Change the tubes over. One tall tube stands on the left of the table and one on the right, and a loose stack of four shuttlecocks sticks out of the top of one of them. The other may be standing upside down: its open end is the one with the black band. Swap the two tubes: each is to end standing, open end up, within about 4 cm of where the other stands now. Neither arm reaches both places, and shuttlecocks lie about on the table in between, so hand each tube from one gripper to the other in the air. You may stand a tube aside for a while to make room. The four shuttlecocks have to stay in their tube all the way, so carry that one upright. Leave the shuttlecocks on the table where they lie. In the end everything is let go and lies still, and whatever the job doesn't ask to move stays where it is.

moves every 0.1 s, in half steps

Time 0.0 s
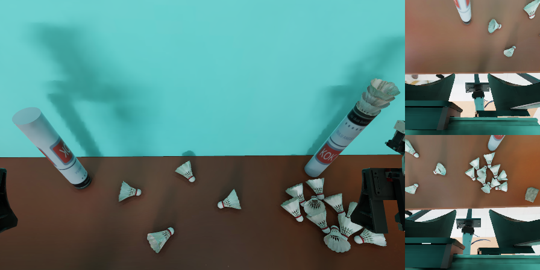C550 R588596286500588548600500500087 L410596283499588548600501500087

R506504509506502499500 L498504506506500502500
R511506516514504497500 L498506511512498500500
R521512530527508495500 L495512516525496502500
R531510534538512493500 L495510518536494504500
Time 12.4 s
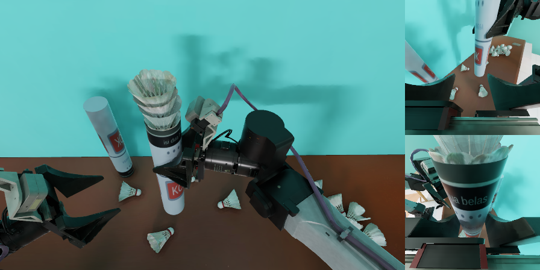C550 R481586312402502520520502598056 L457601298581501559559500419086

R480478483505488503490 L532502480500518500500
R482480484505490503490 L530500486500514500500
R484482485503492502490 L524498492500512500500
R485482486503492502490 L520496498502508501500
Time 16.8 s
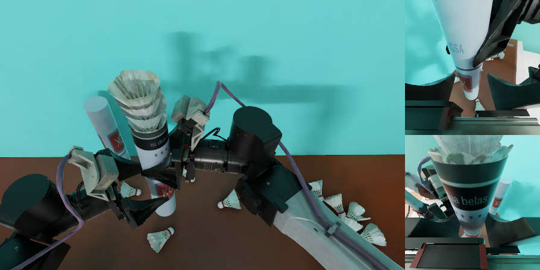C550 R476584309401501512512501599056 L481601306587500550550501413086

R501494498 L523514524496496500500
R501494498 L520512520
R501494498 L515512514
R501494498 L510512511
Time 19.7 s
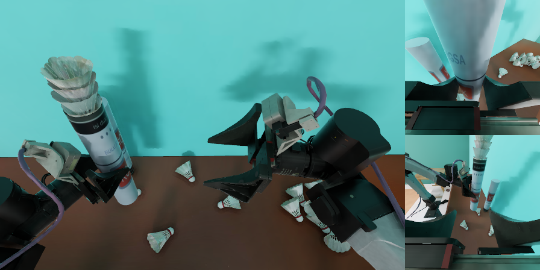C550 R506576304401497511512494599087 L455602319557501582582501443057

R518558505483500494500 L406516533497462498490
R514556509483502494500 L408516534497462498490
R512554510484502495500 L407518538497462498490
R511554512484504495500 L408520541497462498490
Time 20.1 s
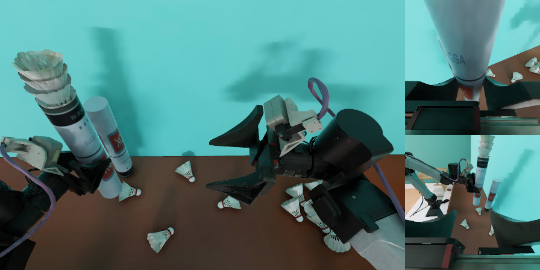C550 R506576303401497510510494599087 L441604325541502591591501459057

R511554512484504495500 L407512543497462498490
R513554513484504495500 L407502543499462497490
R513552513484504495500 L406492545503462499490
R513552513484504495500 L404490543504462498490
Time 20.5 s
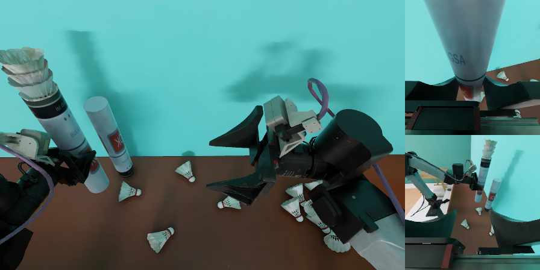C550 R506576303400497510510494599087 L428606331523503597597501477057

R512552515484504495500 L404490543503462499490
R510552514484504495500 L403492541503460499490
R512552515484504495500 L403490541503460499490
R512552515484504495500 L402496540504460498490
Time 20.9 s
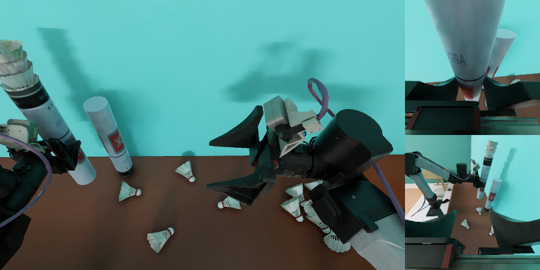C550 R506576303400497510510494599087 L416607338505504600600501495057

R512552515484504495500 L402498540504460498490
R512552515484504495500 L413522533503466499490
R512552515484504495500 L425540526503470499490
R509544513486504496500 L448562515501480498490
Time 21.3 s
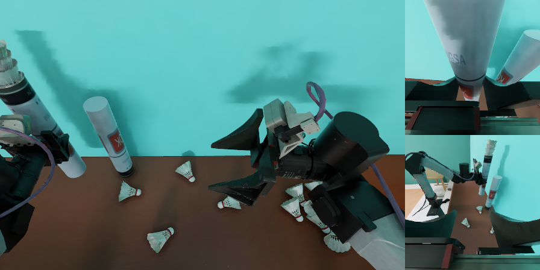C550 R507579303401499511511497599087 L405610344489501599599501511057

R504532509490502496500 L465574504499486497490
R500522507494502498500 L477572495495492497490
R500518507 L483580489490494496490
R500518507 L485574490492496497490
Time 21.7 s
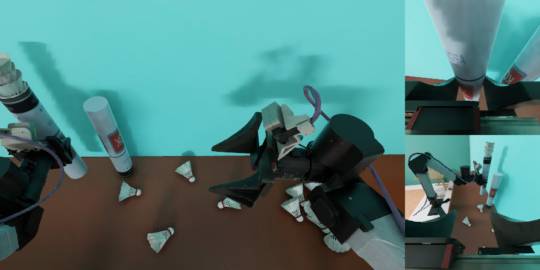C550 R508581303401500511511499599087 L403616346486499599599501514057

R500514507 L486568489492496497490
R500512507 L486566489490496496490
R500512507 L487558487492496497490
R500512507 L486548489495498497490
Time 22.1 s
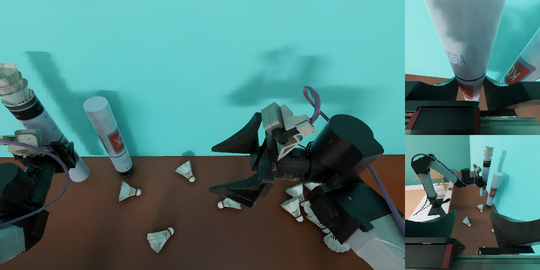C550 R508581303401500511511500599087 L402622346486499599599501514057

R500512507 L487546487493498496490
R500512507 L489548488492498497490
R500510507 L490548489492498497490
R500510507 L490550489493498496490
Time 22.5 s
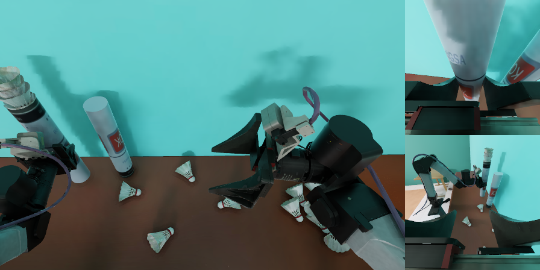C550 R508582303401500511511500599087 L402624346485499599599501515057

R500508507 L491546487493498496490
R500508507 L491540487492498497490
R500508507 L491534487495498497490
R500508507 L491532487495498497490
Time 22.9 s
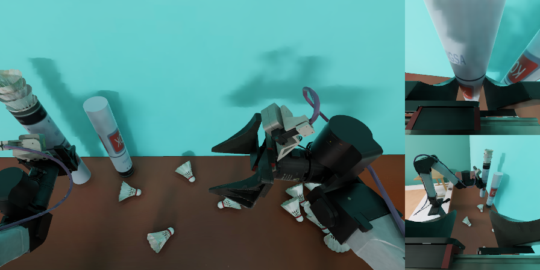C550 R508582303401500511511500599087 L402625346485499599599501515057

R500508507 L491532487493498496490
R500508507 L491534487492498497490
R500508504 L491534487492498497490
R500506504 L491534487492498497490
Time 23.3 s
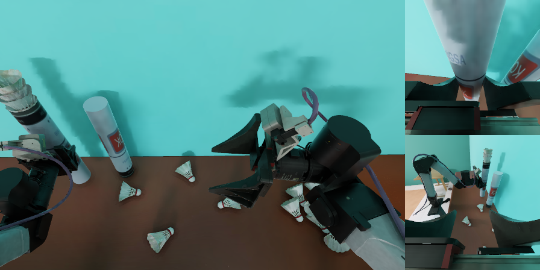C550 R508583304401500511511500599087 L402625346485499599599501515057

L491534487492498497490
L491534487492498497490
L490528489495498497490
L492516495
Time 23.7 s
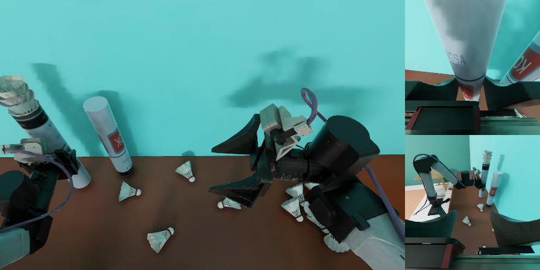C550 R508583304401500511511500599087 L401629344485502599599501515057

L497504498
hold
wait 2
L500508500
L500520500504500498490
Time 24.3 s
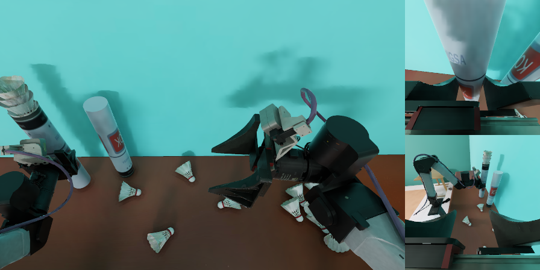C550 R508583304401500511511501599087 L401629344484500599599501516057

L498536499503500499490
L499550497501500498490
L499546497
L498536499500500500490
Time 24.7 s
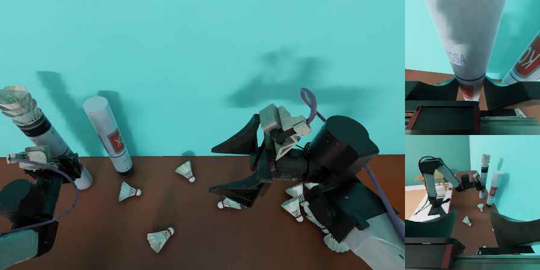C550 R508583304401500511511501599087 L401634344484497599599501516057

L498528499
L499532497
L499532497494500498531
L500532496494500498531
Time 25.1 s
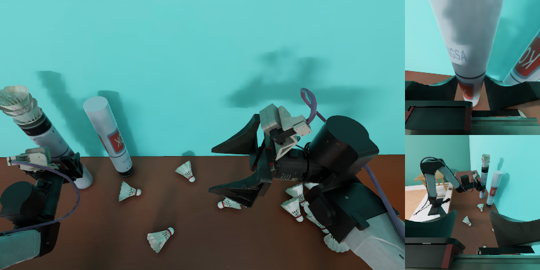C550 R508583304401500511511501599087 L401634345484494599599501516075

L500530496494500498522
L500526496494500498500
L500526496494500498500
L500526496494500498500
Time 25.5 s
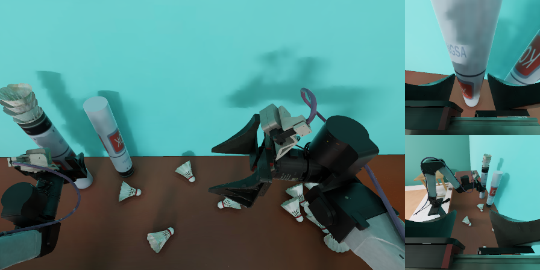C550 R508583304401500511511501599087 L401635345484494599599501516086

L500526496492500497500
L501522484492500497500
L503518473492500497500
L508506450494500498500
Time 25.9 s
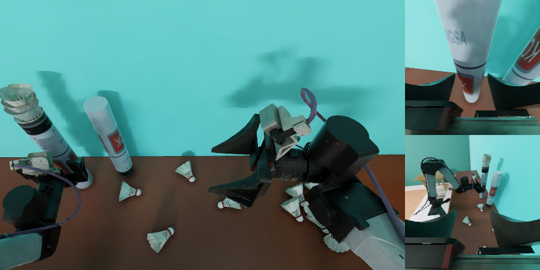C550 R508583304401500511511501599087 L401639342484498599599501516086

L511482434
L513458423
L513452423
L521456426504502500500
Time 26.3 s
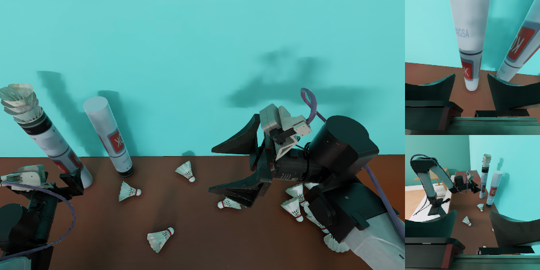C550 R508583304401500511511501599087 L403634330484497599599501516086

L530460429500506500500
L548460447497510501500
L564456462500516500500
L578456485500520500500
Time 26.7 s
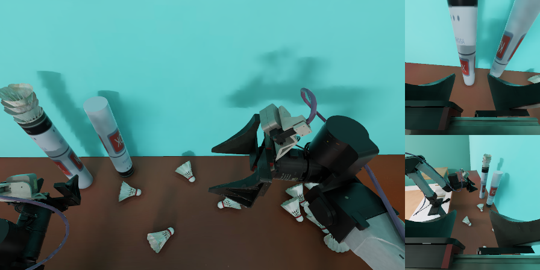C550 R508583304401500511511501599087 L409628322488498599599501512086

L582464497497522501500
L585464508497522501500
L584448517500522500500
L581434525504522500500
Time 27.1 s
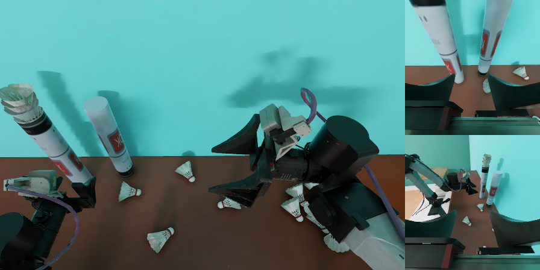C550 R508583304401500511511501599087 L422626322500505600600501500086

L573430527507518500500
L555442521507514500500
L542454527507510500500
L533462530504508500500
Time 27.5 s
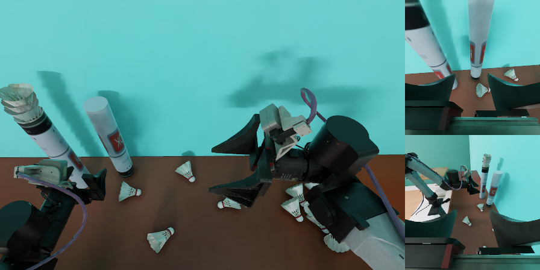C550 R508583304401500511511501599087 L430620326507502600600501493086

L531470534503508499500
L527484531500506500500
L526490526500506500500
L523490519
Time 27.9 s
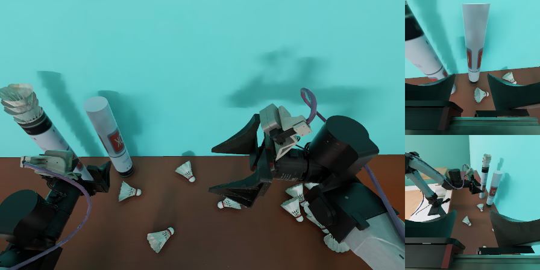C550 R508583304401500511511501599087 L432618330509502600600501491086

L519490519
L517490522
L517490525
L517490525
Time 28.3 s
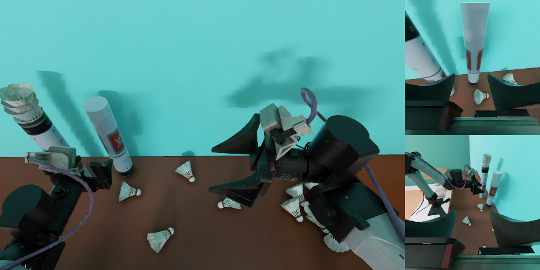C550 R508583304401500511511501599087 L433618332509502600600501491086

L516488520
L513488513
L514488509
L514488509
L514490509
L514490509
L514490509
L514490509
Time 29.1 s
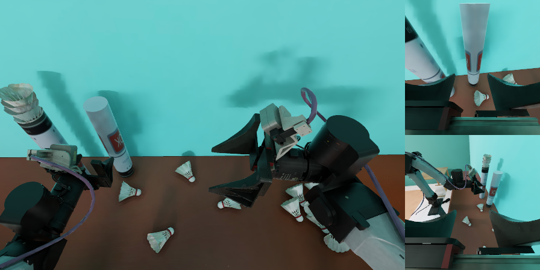C550 R508583304401500511511501599087 L433618333509502600600501491086

L514490509
L510492506
L505496503
hold
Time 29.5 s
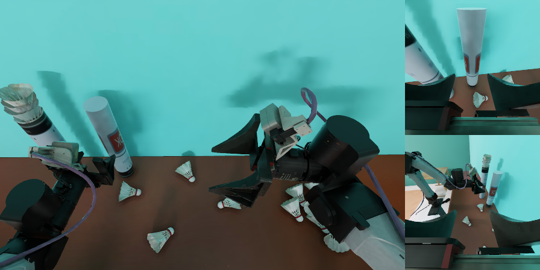C550 R508583304401500511511501599087 L434617334510501599599501490086

hold
hold
L504500512
L505500522
L506502544
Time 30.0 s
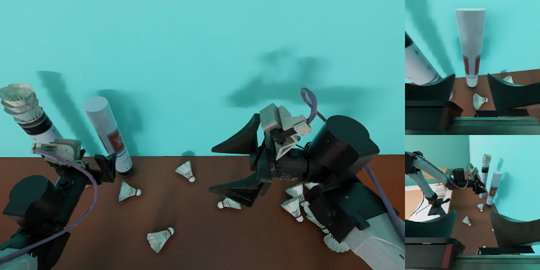C550 R508583304401500511511501599087 L435617336510501599599501490086

L508502559
L507502568
L507502568
L507500561
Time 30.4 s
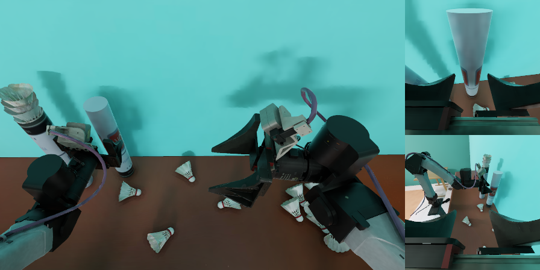C550 R508583304401500511511501599087 L436617348511501599599501489086

L506502554
L504502543
L504502535
L502502523
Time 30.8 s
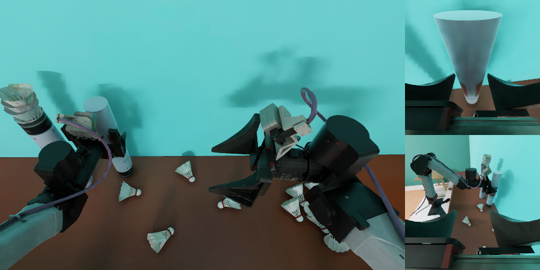C550 R508583304401500511511501599087 L437617356511501599599501489086

L502502515
L502502508498500499460
L500504504497500501460
L501504503500500500475
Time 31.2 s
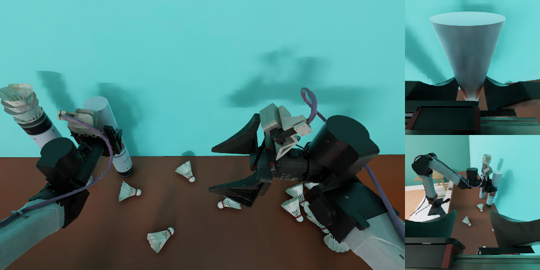C550 R508583304401500511511501599087 L437617357511502599599501489057

L500504500500500500488
L500504500500500500488
L500504500500500500488
L499492497
L499480494
R498500499495504504500 L499454490
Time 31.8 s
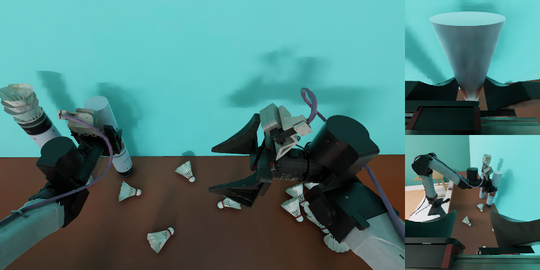C550 R508582304401500512512500599087 L437617357511503599599501489056

R497500498492508509500 L498426485
R493506493479516518500 L497398482
R491522487464520523500 L498372485510500499490
R490518482454526528500 L499346487518500497490
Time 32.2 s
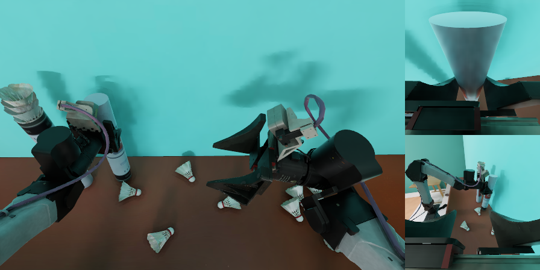C550 R508582306403490520520504598087 L437614357511512599599500489056

R489510479461518520500 L499358487523500498490
R488504481464520523500 L498356485523500498490
R489502484467522526500 L502366482516500493490
R487508480462526530500 L506360480516500489490
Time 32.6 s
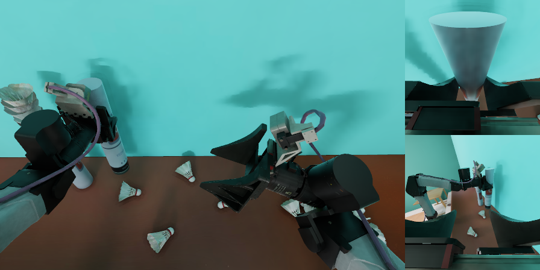C550 R506582304407482532528521594087 L437602357511511599599500489056

R489508484460528534500 L518360471519498474490
R491506487461530535500 L529368462519496462490
R493506489461532535500 L535392456515494453490
R495506490460532537500 L535412456514494447490
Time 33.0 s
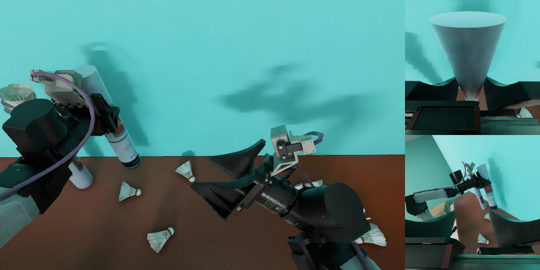C550 R503582303416475548535541584087 L443592354511507599598484490057

R496504491463534536500 L532430456512492444490
R500504493463534536500 L529444454509492442490
R502506494463536536500 L530458453507492440490
R504508493465536537500 L530466453504492441490
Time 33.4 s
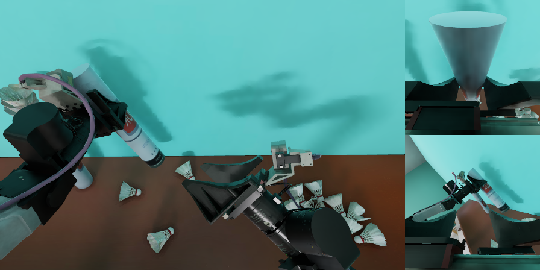C550 R501582301429471564538561569087 L450588350510504599591459493057

R506508494465536537500 L530470453504492441490
R509510494466536535500 L530468453504490441490
R509510494466536535500 L527466453505490439490
R510514492466536535500 L526464455505490439490
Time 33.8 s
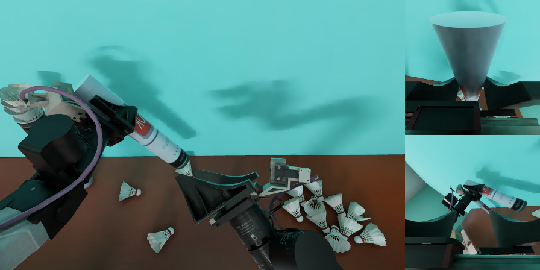C550 R498581300446471579535578553087 L458588345508504600577436496057

R510516495464536534500 L523464456505490439490
R512520496464536534500 L522464455505490439490
R511514498466536535500 L523466453506490438490
R507508500468536536500 L522466455506490438490
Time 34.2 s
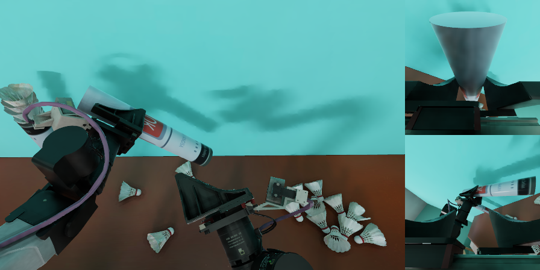C550 R498583299464478591528590533087 L465588341505503600557418499057

R503504502468536536500 L522468455505490439490
R503502502469536537500 L521468456505490439490
R504500505471534538500 L521468456506490438490
R505500508472534537500 L517468459505490439490
